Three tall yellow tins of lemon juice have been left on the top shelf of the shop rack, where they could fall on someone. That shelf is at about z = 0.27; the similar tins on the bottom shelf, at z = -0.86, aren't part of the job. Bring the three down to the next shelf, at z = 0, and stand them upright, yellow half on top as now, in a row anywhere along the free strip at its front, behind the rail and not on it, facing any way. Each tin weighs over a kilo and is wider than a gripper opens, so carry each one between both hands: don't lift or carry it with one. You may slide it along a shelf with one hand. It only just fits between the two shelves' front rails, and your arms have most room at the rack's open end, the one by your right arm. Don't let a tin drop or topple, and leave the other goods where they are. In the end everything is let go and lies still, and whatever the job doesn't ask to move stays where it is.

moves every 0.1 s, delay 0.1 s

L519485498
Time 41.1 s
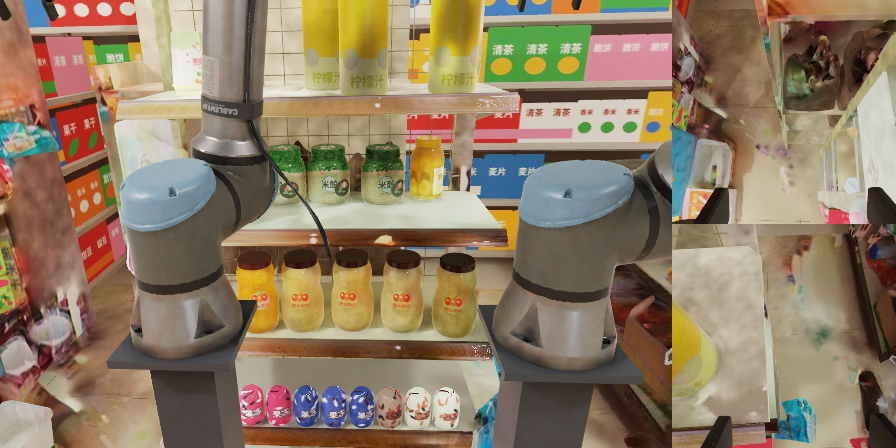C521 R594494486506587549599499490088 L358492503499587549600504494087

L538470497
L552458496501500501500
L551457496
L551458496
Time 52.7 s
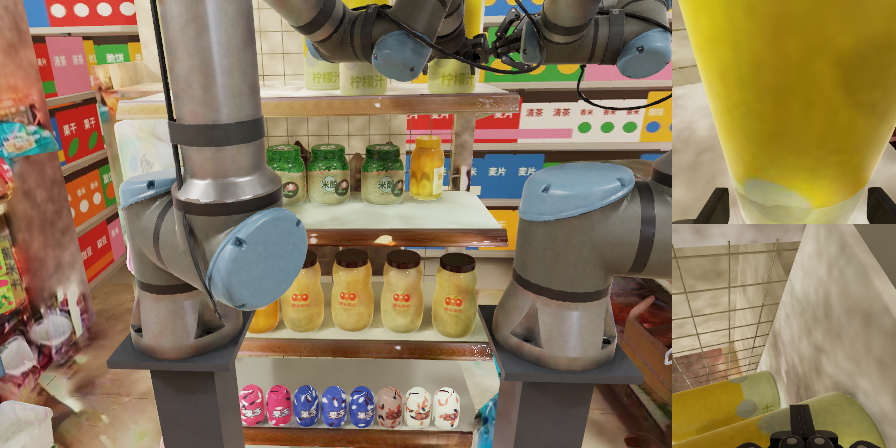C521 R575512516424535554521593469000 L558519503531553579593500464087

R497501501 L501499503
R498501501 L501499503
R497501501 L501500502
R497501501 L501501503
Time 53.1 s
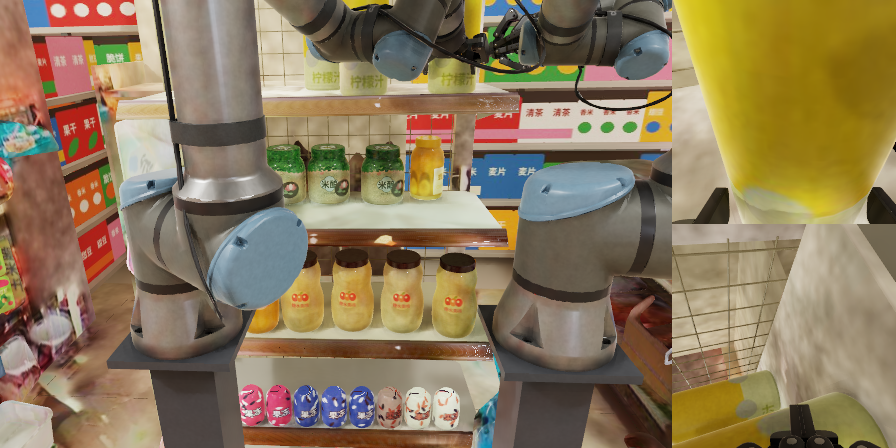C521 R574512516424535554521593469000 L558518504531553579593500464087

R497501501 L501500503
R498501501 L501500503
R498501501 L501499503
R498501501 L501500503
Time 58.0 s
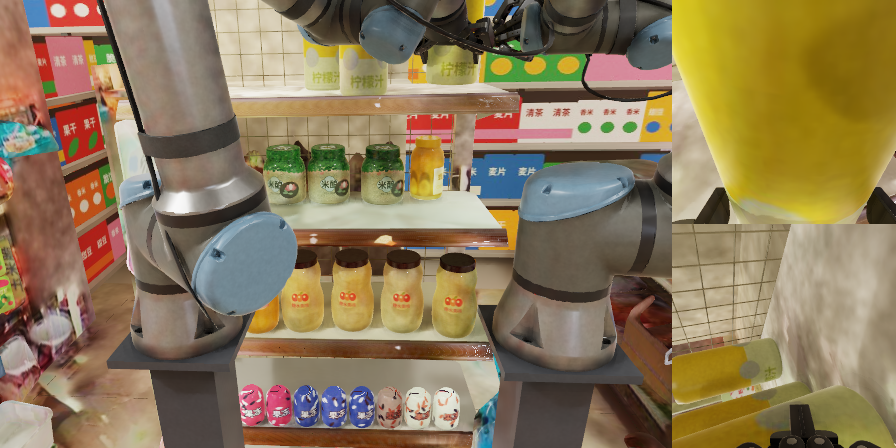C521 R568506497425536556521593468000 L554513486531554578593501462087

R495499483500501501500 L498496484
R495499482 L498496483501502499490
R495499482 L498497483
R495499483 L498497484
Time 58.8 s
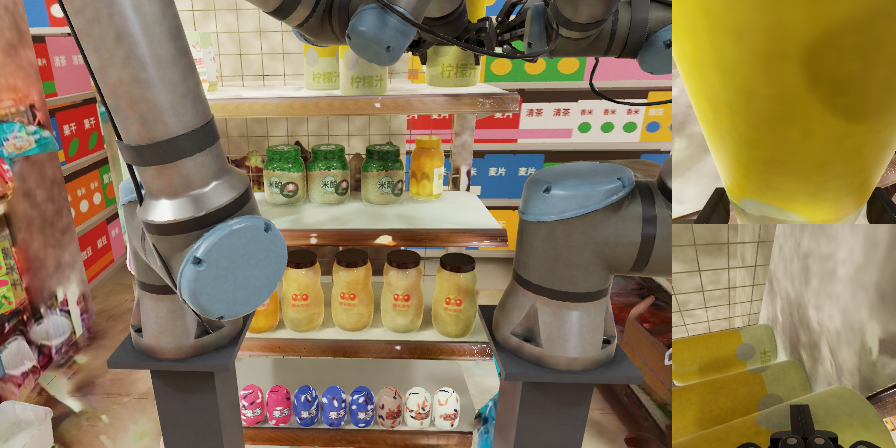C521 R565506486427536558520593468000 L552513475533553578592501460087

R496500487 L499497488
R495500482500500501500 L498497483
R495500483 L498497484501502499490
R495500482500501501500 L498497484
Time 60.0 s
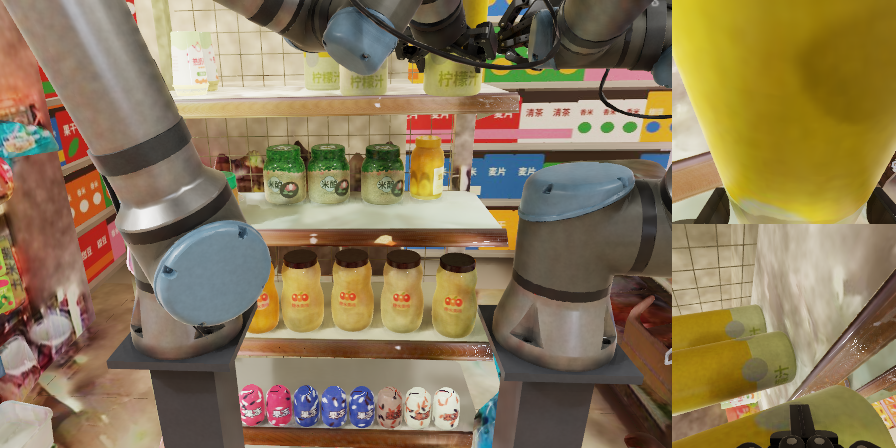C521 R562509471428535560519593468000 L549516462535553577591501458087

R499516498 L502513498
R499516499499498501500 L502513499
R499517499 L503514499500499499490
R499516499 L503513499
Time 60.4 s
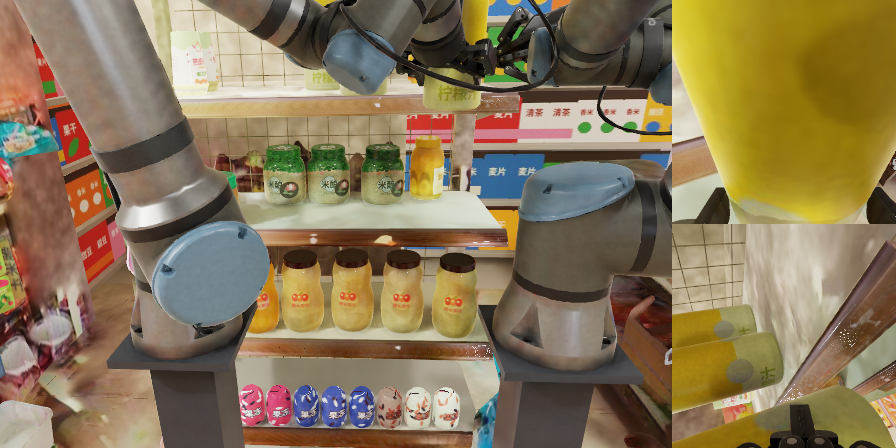C521 R562515471427535558519593467000 L549522461535553577591501458087

R499516499500498500500 L503514500
R499515499 L502512500501499499490
R499515499 L503513500
R499515499 L502513499
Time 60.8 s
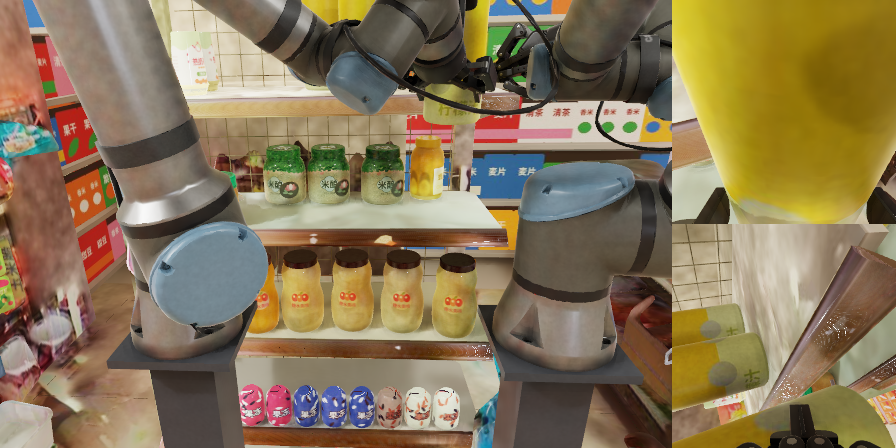C521 R562521471427536558519593467000 L549528461533553578592501460087

R499516499500498500500 L502513499
R499516499 L502513499500499499490
R499516499 L503514500
R499516499500499501500 L503514500
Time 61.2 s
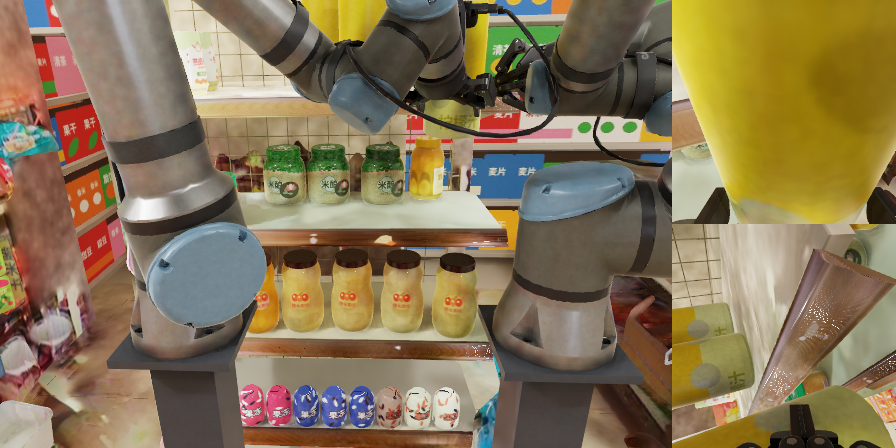C521 R563527471426536557520592468000 L549533461532553578592501461087

R499515499 L503513500500499499490
R498515499500498501500 L502512499
R498515499 L502513499
R499516499500498501500 L502514500500499499490
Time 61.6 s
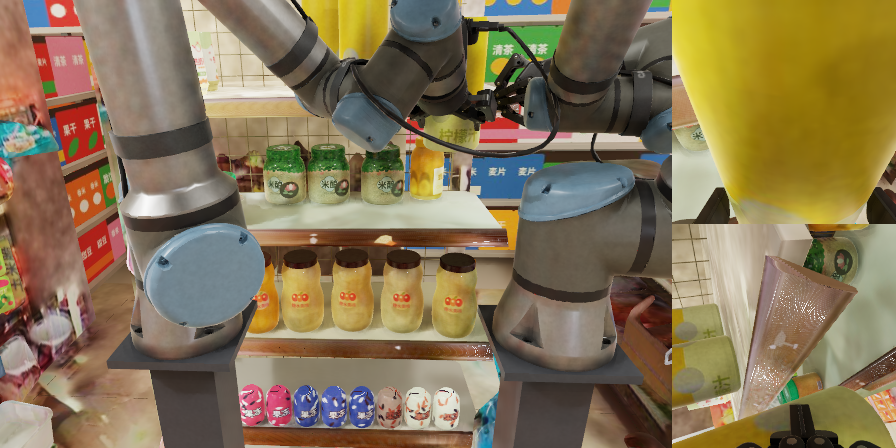C521 R563532471425536556520593468000 L549539461532553579593501462087

R499516499500498500500 L503514500
R499516499 L503514500
R499516499500498500500 L503514500501499500490
R499515499 L503513500
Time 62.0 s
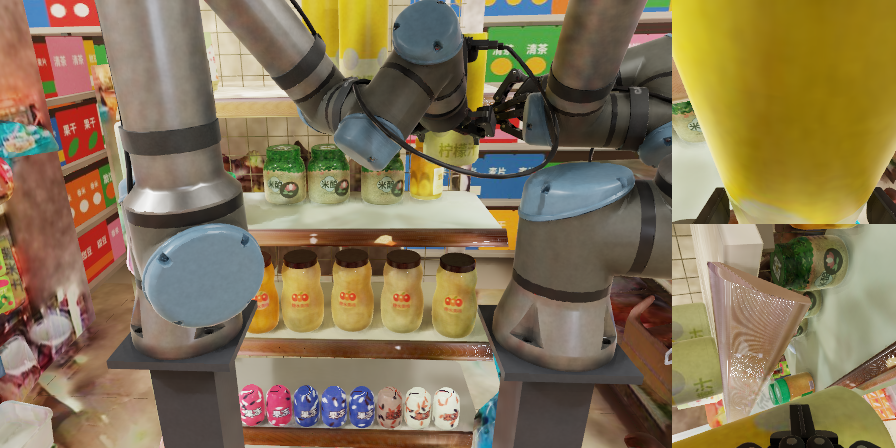C521 R563539472425536555521592468000 L550545461530553579593501464087

R499515498 L503512499
R498515498500498501500 L503512499500499499490
R498516498 L503514499
R498516499 L503514500
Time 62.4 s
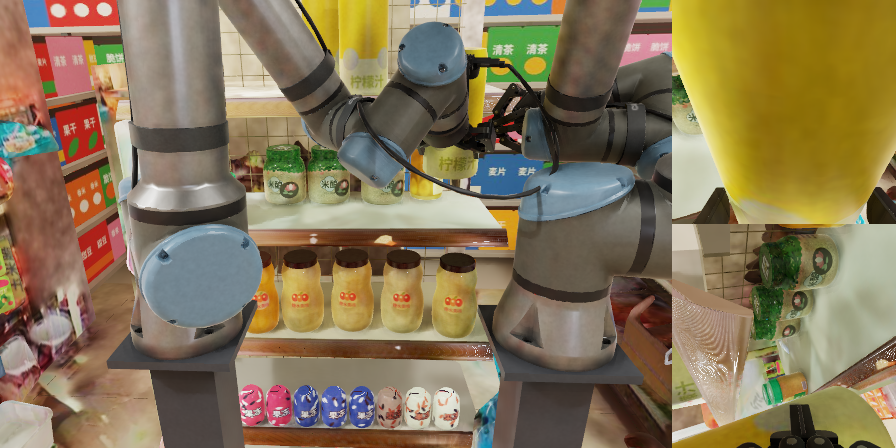C521 R563544472424536554521593469000 L550551461529553580594502465087

R499516499500498501500 L503514500501499499490
R499516499 L503513500
R499514498 L503512499
R499514498500498500500 L503512500
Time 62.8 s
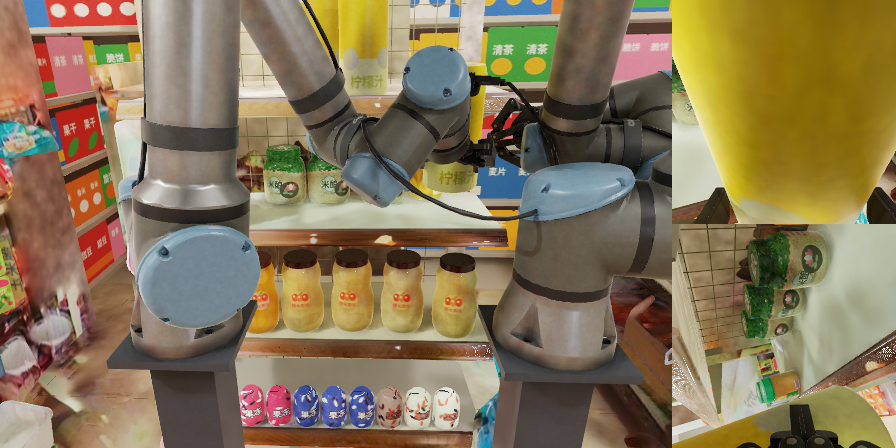C521 R563550472423535553521593469000 L550557461528553580594502466087

R499515499 L503513500500499498490
R499516499 L503514500
R498516499 L503514500
R498516498499498501500 L503514500500499500490
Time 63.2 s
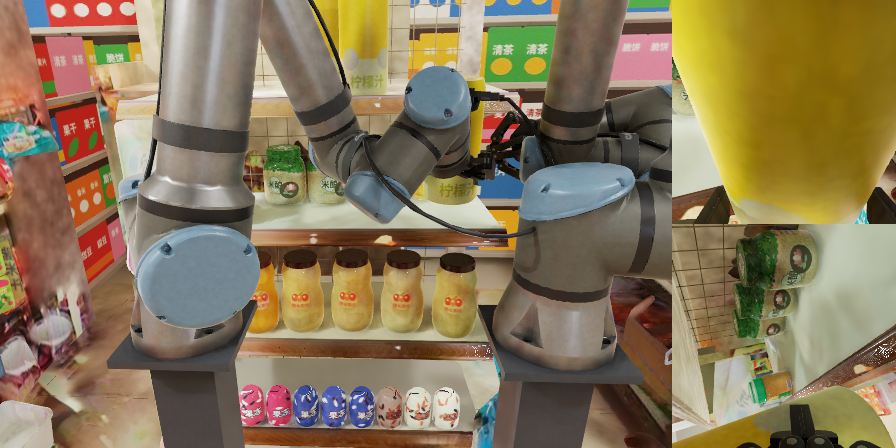C521 R563556472422536552522593470000 L551563461527553580595501467087

R499516499 L503514500
R499514499 L504512500
R499514499 L504512500501499498490
R499515499500498500500 L503513500
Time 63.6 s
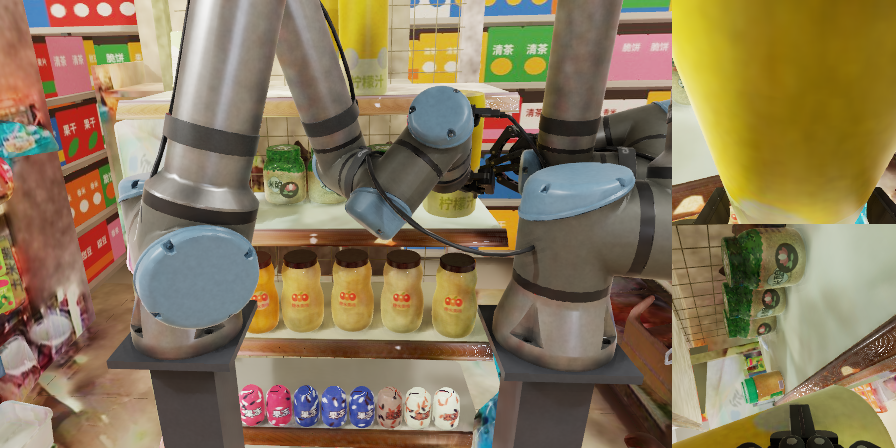C521 R563562472421536551522593469000 L551568461526553581595501469087

R499516499 L503514500
R499515499 L503513501500499499490
R499516499500499501500 L503513500
R499516499 L504514500
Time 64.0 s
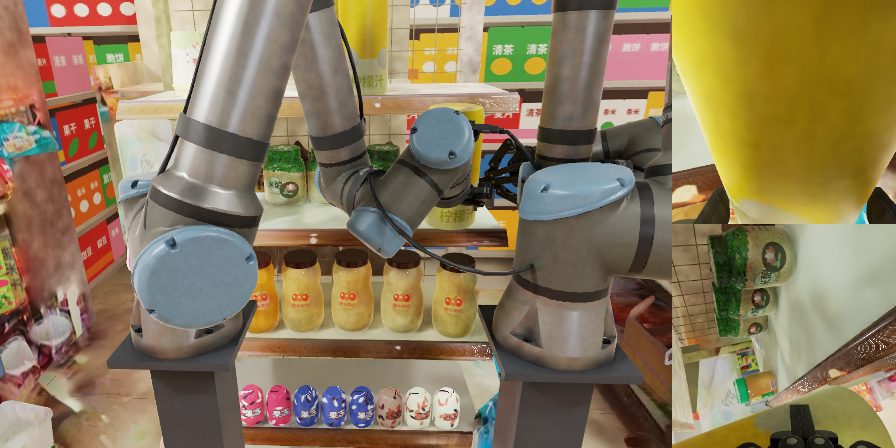C521 R563568472421536549523592470000 L551574461525553581595501470087

R499514500500498501500 L504512501501499499490
R498513502 L503511503
R498512504 L502510505
R496511508 L501508509
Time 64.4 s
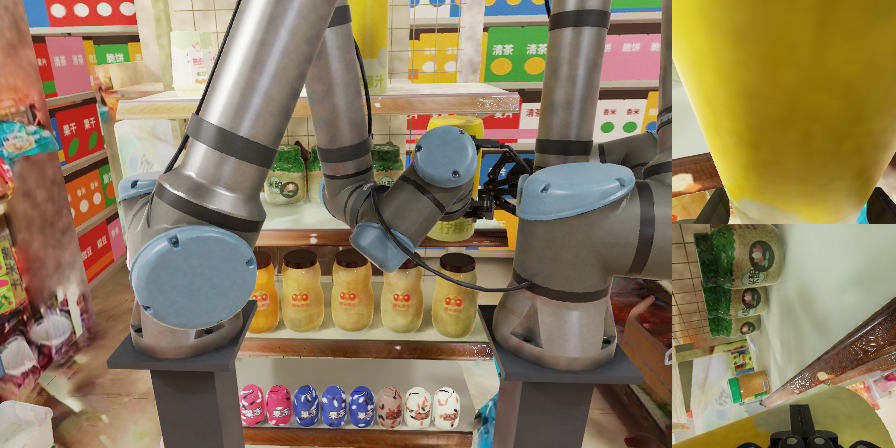C521 R563573473420536548523593470000 L551580461524553581596501471087

R496508510 L500506511
R495504513 L499502514
R494501513 L498499515
R493500515 L497497516
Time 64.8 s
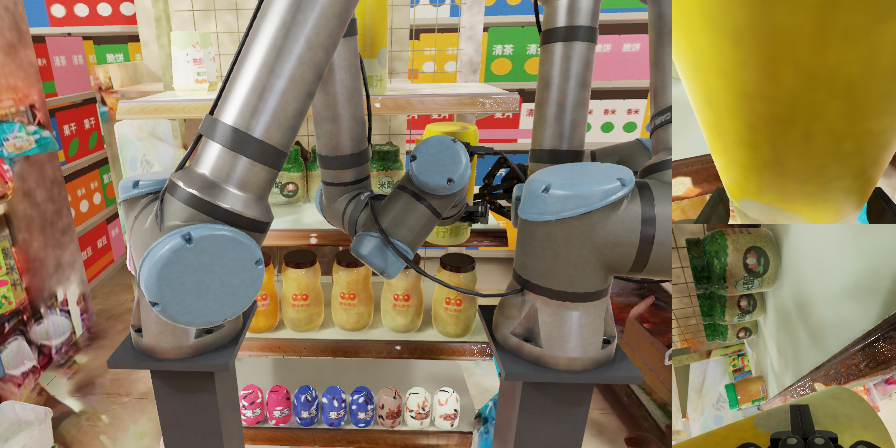C521 R562575477420536549523593470000 L550582466524553581596501471087

R493500514 L497498516
R494500514500501500500 L498498516500501499490
R494500514 L498498516
R494500514 L497498516500502499490
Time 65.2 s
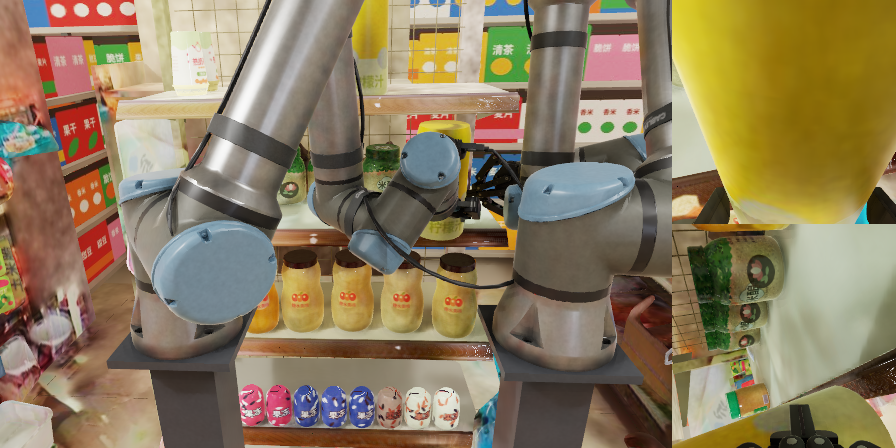C521 R560575483421536550523592470000 L548582472524553581596501471087

R494499512 L498497514
R494499512 L498497514
R494500512500500501500 L498498514
R494500514 L498498516501501499490
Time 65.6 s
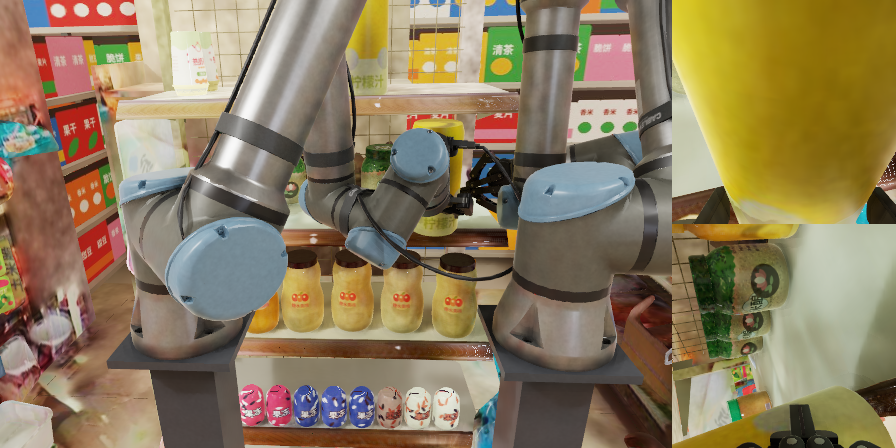C521 R559575488421536550523593470000 L547582477525553581595501470087

R494500514500501501500 L498498516
R493499515 L497497516501502499490
R493499514 L497497516
R493500514 L497498516
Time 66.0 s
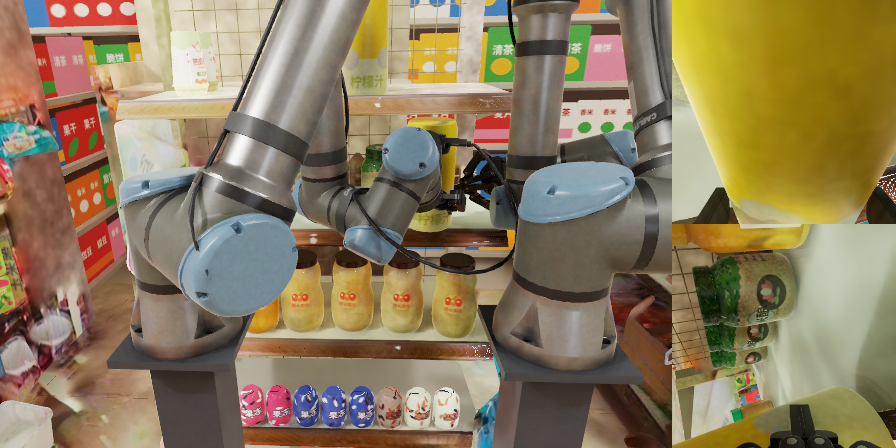C521 R557575494422535551522593470000 L545582483527553581595501468087

R495500512499500500500 L499498514
R494500513 L499498515500501500490
R494499513500501500500 L498497515
R493499515 L497497516500502499490
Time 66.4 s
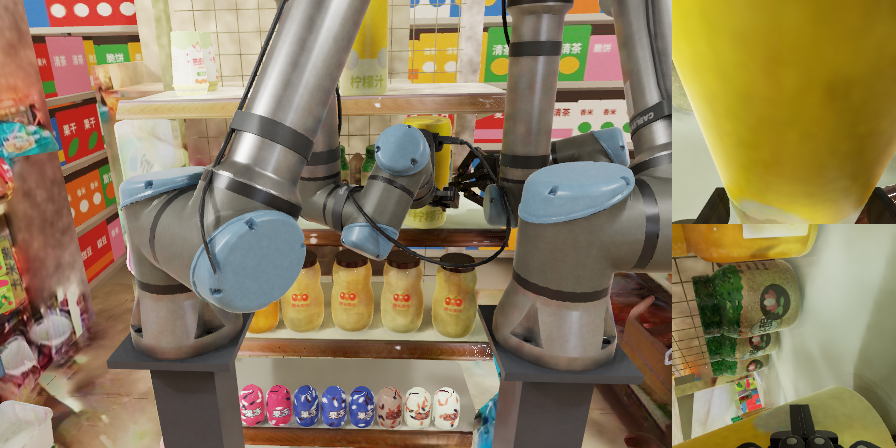C521 R556575499422536551522592469000 L543582488527554580595501468087

R494499514 L498497516
R494500514 L498497516
R494501514499501500500 L498497516
R493501515 L497497517501501500490
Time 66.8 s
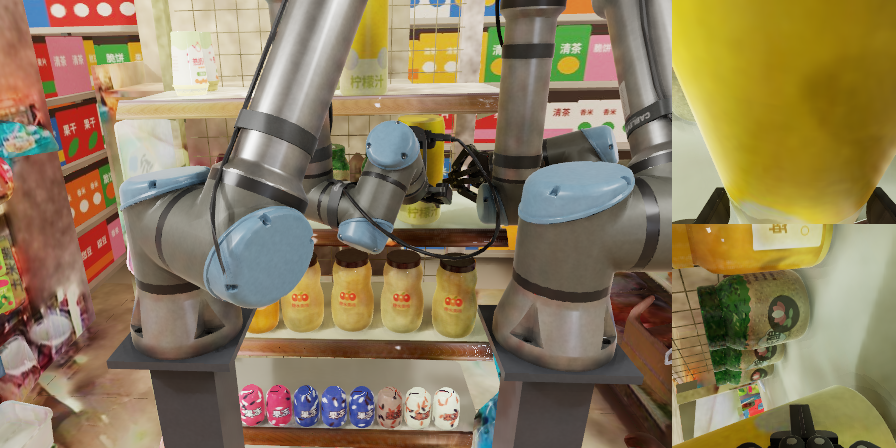C521 R554575504423536552522593469000 L541582493528554580594500467087

R494500513 L498497515
R493500511 L497497514
R491500510 L496498512
R487500509 L492498511
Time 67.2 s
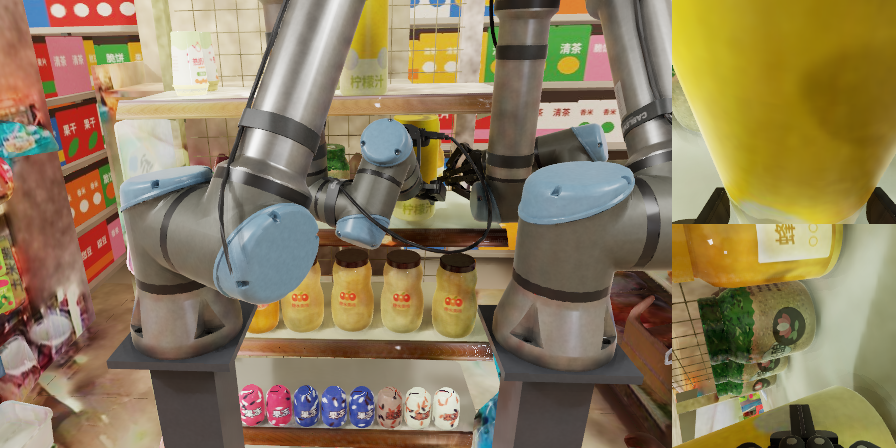C521 R552575509423536553522592469000 L539582498528554580594501466087

R484500507 L489498509
R484501505 L488498507
R483501503 L488498505
R483501501 L487498503
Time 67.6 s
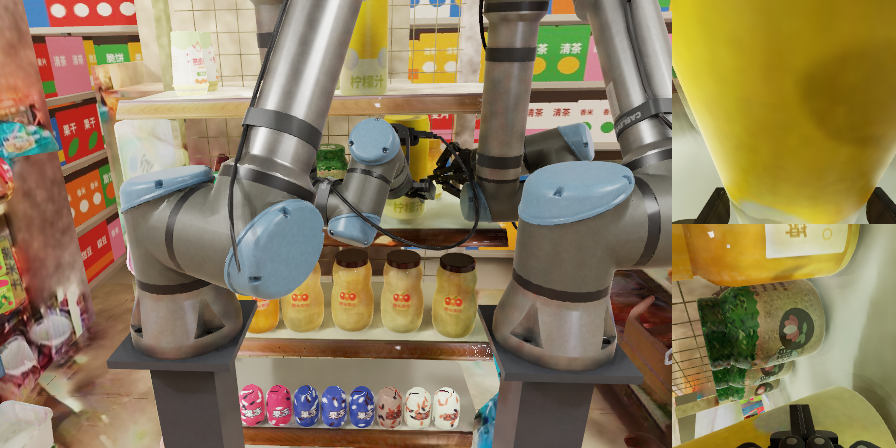C521 R547575512423536553521592469000 L535582501528554580594501466087

R481501500500498501500 L486498501
R482501499 L487499501
R482501500 L487499501501500499490
R482501500 L487498501
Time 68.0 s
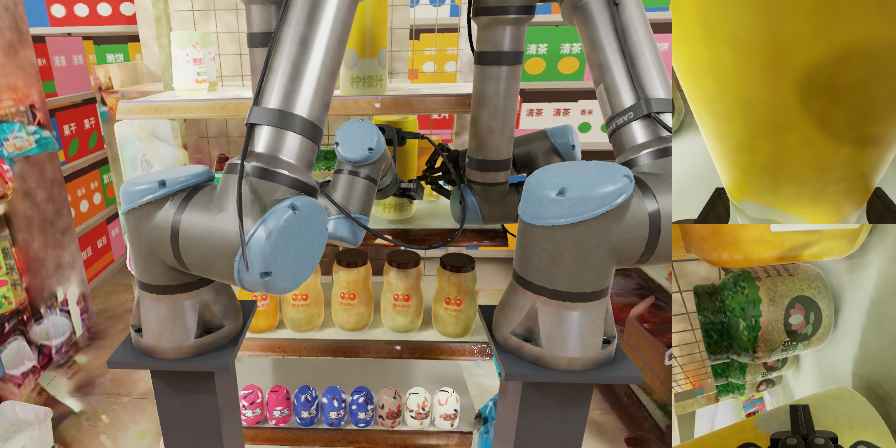C521 R541576513422535552521593469000 L529582502528553580594501467087

R481501499 L486499501
R483501499500498500500 L488498501501500499490
R483501499 L488499501
R483501499 L488499501501499499490
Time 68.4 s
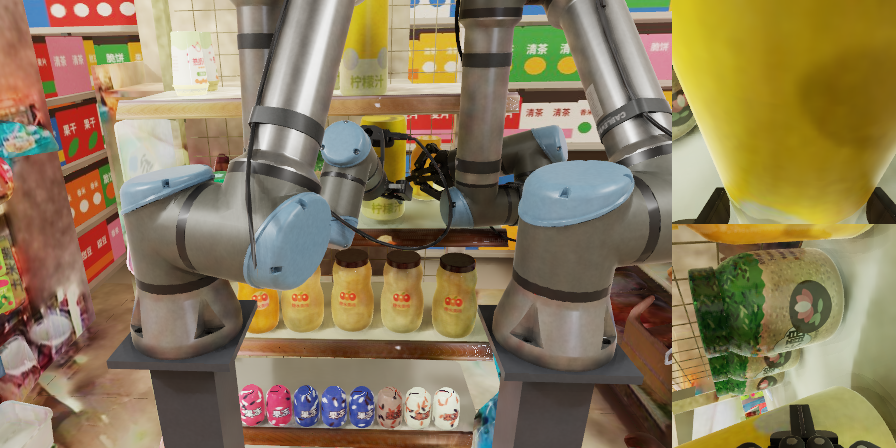C521 R536576513422535552522593470000 L523583502527553580595501467087

R482501500 L486499502
R482501500 L487499502
R483501500500498500500 L488499502
R485501499 L489499501500499500490
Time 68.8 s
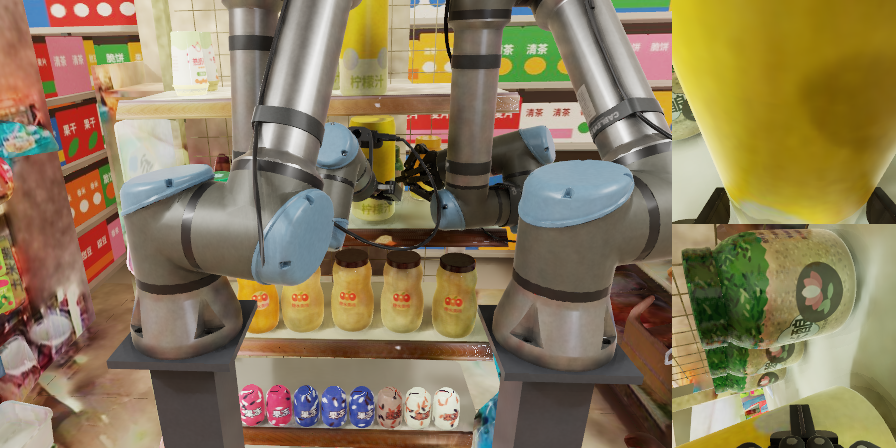C521 R530576514422535551522593469000 L518583502527553581595500468087

R486501499 L491498501
R487501499 L491498501
R488501499 L493498501
R489501499 L494498501
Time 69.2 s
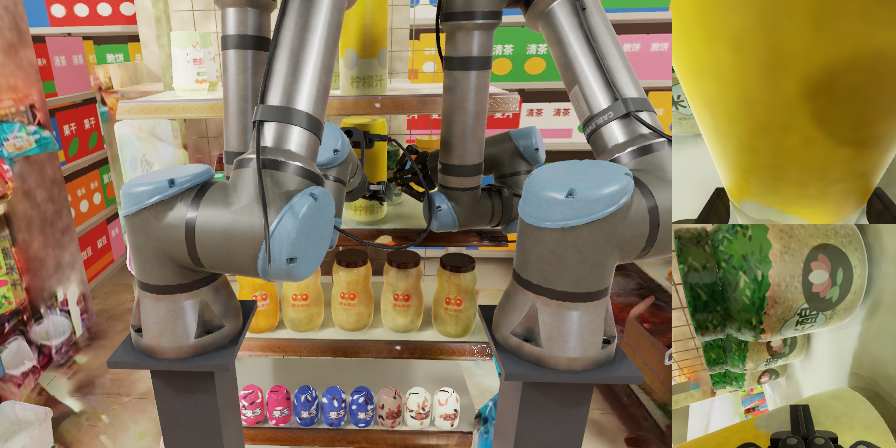C521 R526577514422535551522593470000 L514583502525554580595501469087

R492501499 L497498501
R493502499 L498499501
R494503499500498500500 L499500501
R493504499 L498501501
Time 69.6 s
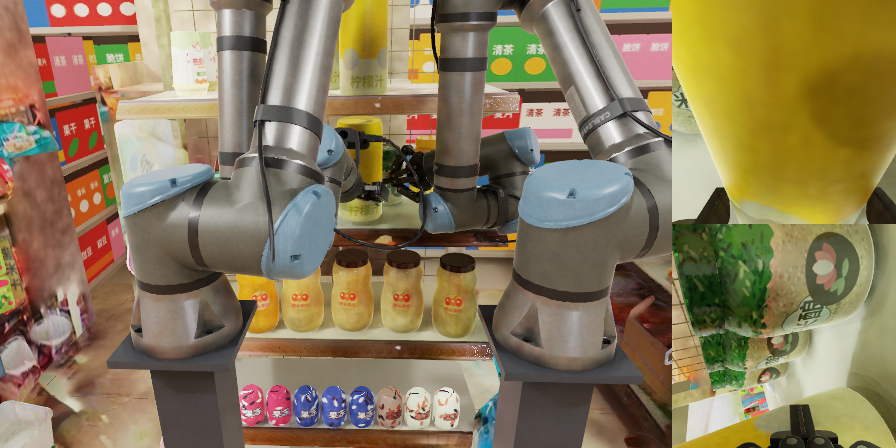C521 R524577514421535551522593470000 L512584503525554580595501470087

R493504498 L498501501
R494503498 L498501500
R495502498
R496503499 L501500501
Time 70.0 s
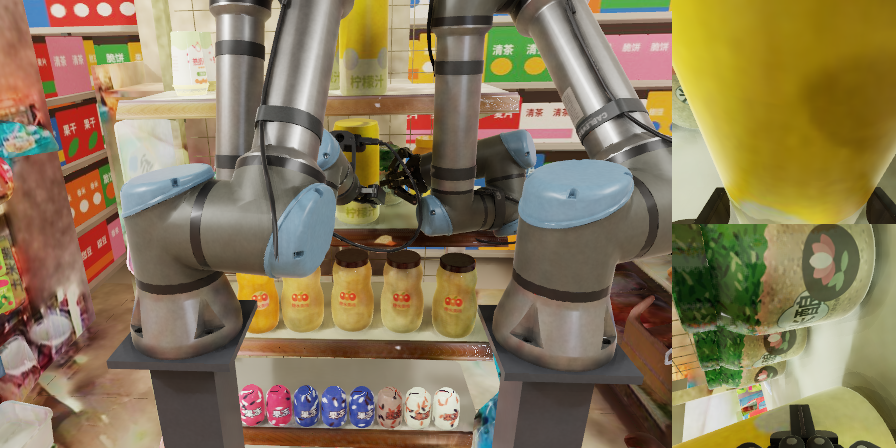C521 R522578514421536550523593470000 L510585503525554581595501469087

R496503499 L501501501
R496504499 L501501501
R497503499 L502500501
R497503498 L502501501
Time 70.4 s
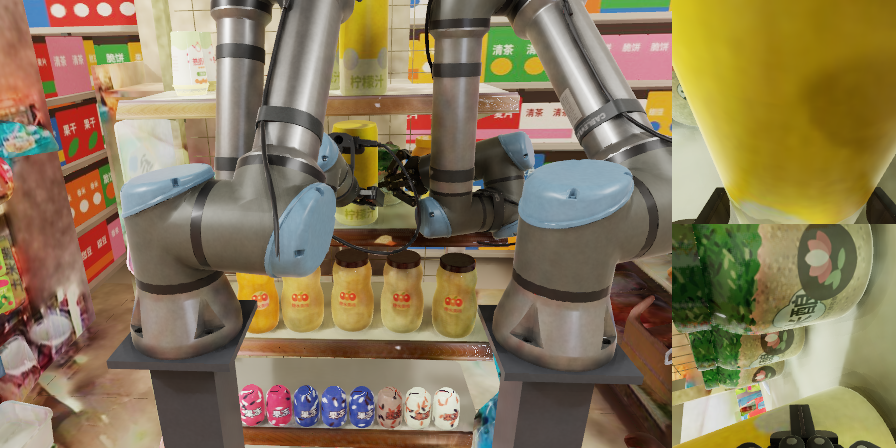C521 R522580514421535550523593470000 L510586503525554580595501470087

R497503498 L502500501
R497503499 L502500501
R497503499 L501500501
R497503498 L501501501
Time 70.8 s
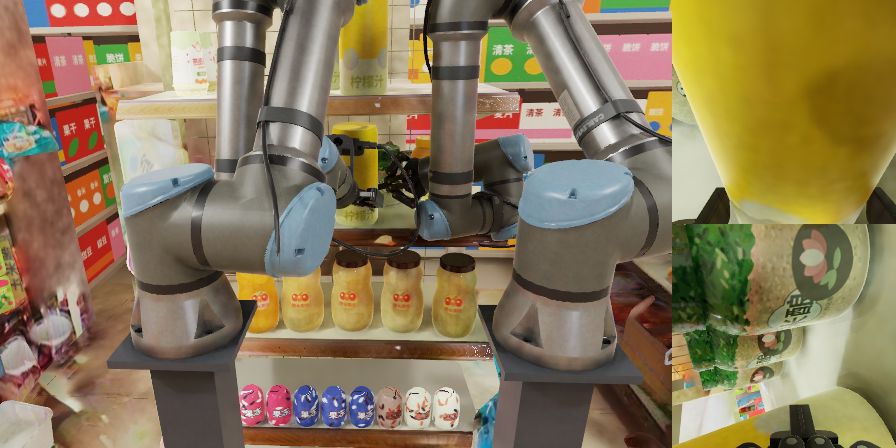C521 R522580514421535550523593470001 L510587503525553581595501470087

R497502498 L501502501
R497502498 L501502500
R498501499 L501502500
R499501499
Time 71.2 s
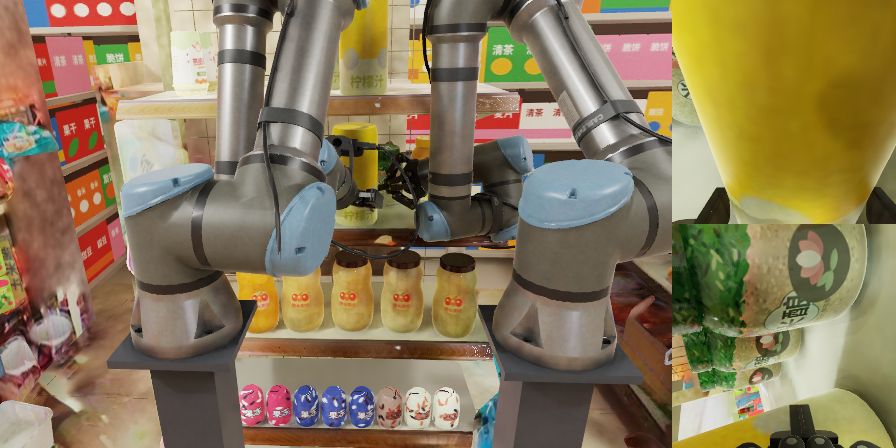C521 R522581514421535550523593470001 L509587503526553581595501469087

R500500499
hold
hold
hold
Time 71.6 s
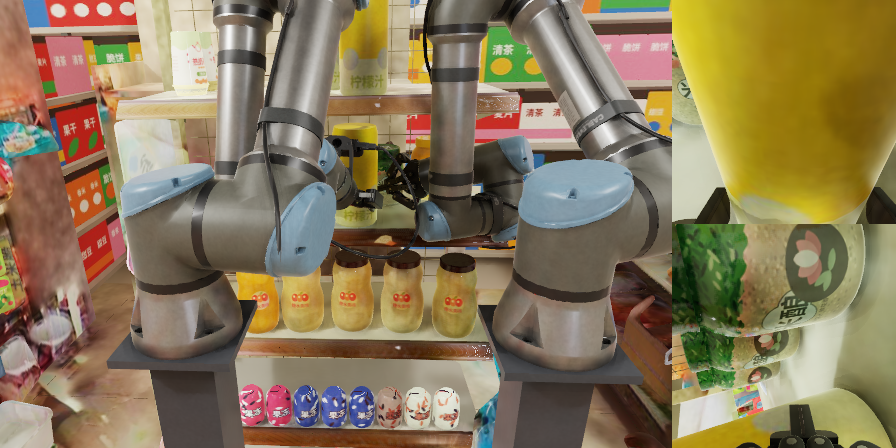C521 R522581514421535550523593470001 L509587503526553581595501469087

hold
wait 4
R504498502 L501503499500500500514
R509497503 L500504498
R518488502 L498495491
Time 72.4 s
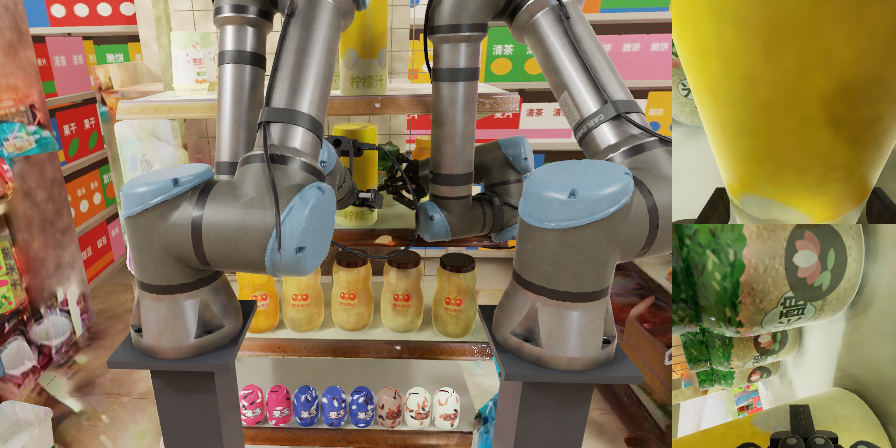C521 R523581515421536549523593470001 L509587503526552581595501469087

R522480499 L496485484
R520483493499498500500 L497481484500498500500
R513494489499497500500 L499486488500496500500
R509502486499496499500 L500489490501495500500
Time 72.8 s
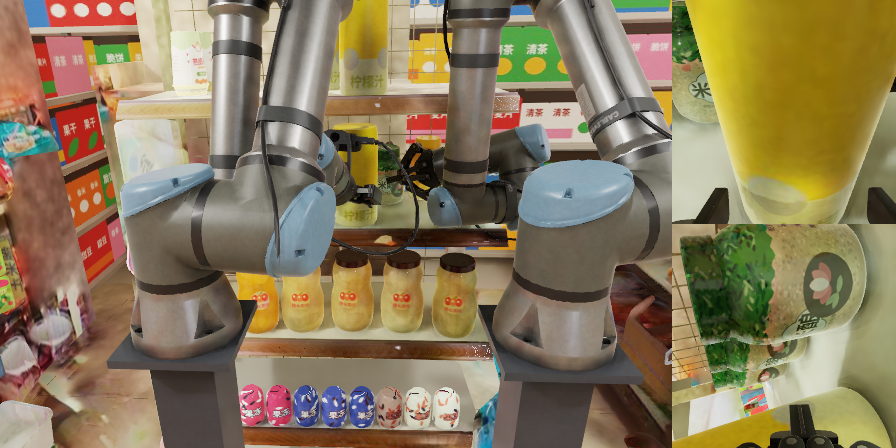C521 R530576513420536548523592470001 L508582498524553582596501472088

R509502486499496499500 L500489489501495500500
R508501490499497499500 L500492492500496500500
R508500490499497500500 L501491492500496500500
R508501489499497500500 L501491492501496500500
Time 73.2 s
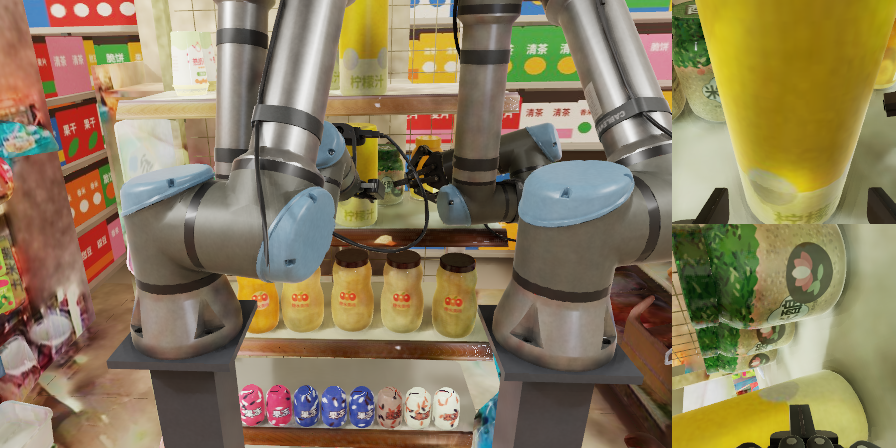C521 R532577508418537544526592470001 L508579495519552583597501477088

R509501486498497500500 L502489490502496500500
R509501486498497500500 L502490491502496500500
R506500490 L502492493501497500500
R507500490499498500500 L502492493501497499500
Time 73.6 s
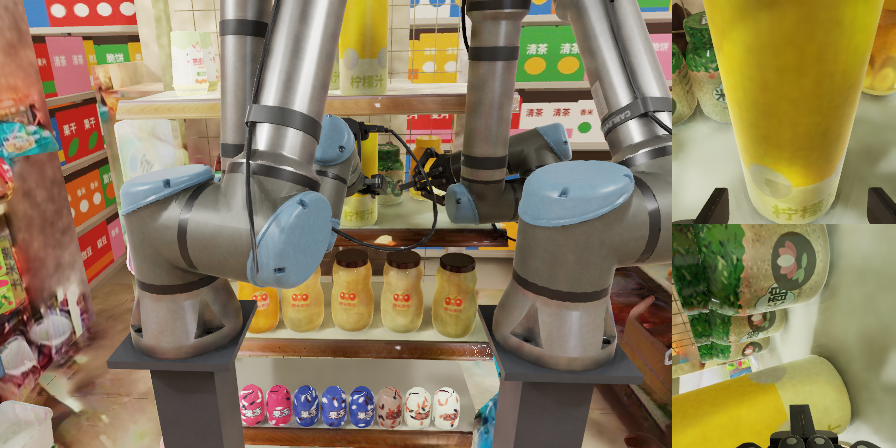C521 R535577504417538540527591468001 L508576491515551585598502482088

R507500488499498500500 L503491493501497499500
R509500486498498500500 L503489492502496499500
R509500486498498500500 L504489492502496500500
R506499491 L503492495502497500500
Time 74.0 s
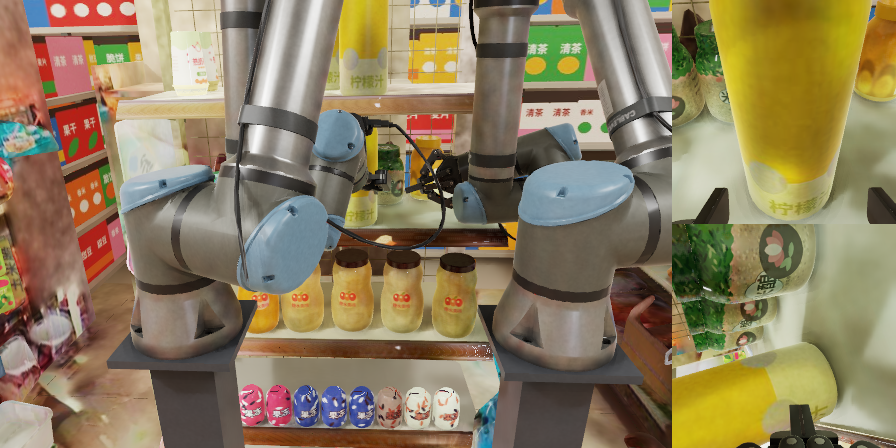C521 R538578499416539537527590467001 L509573488511549586599501487088

R507498490499499501500 L503492495
R507497489498499501500 L503491495502498500500
R509497486497498501500 L504488492502497499500
R508497486497498501500 L504488492503497499500
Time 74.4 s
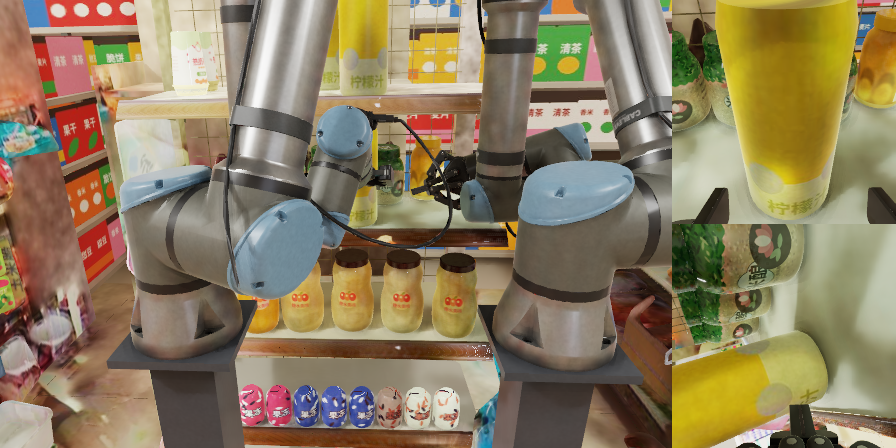C521 R540577495415539535527590465001 L510569486508547588599502490088

R506498491 L503492495
R506496491 L503493496502498500500
R506494490499500501500 L504491496
R508493487498500501500 L505488494502498500500
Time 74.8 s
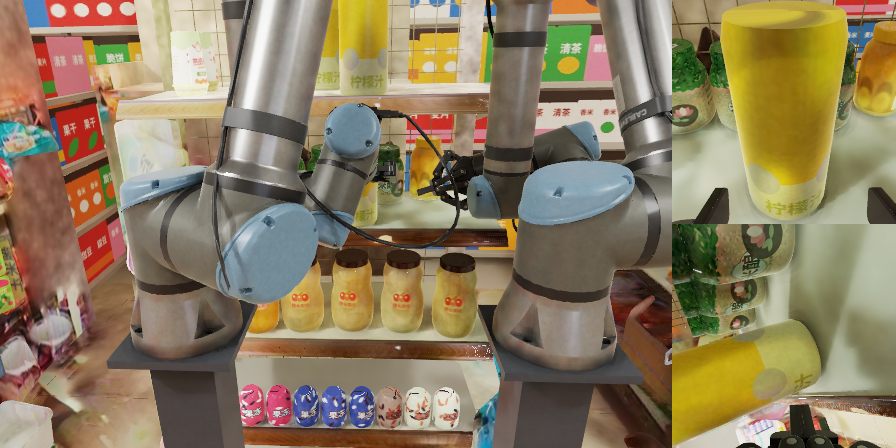C521 R543576491414539533527589464001 L511567484506545589600502492088

R508493487497500502500 L505488494502498500500
R506495491 L503492496
R509488486498501502500 L505487494503498499500
R512480481498501503500 L506483492503497499500
